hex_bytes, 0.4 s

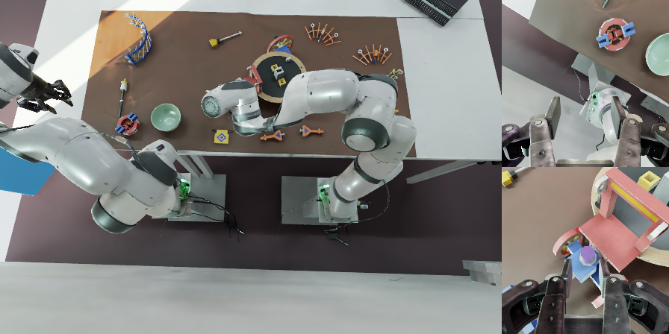R -58 991 606, 18 74 64, 96 2 -29, 31. L -627 775 408, 0 100 1, 88 -1 48, 55. Camera 1142, 0 97 25, 100 0 0

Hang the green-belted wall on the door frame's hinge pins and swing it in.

800800800800800800A7180080080080080080061D
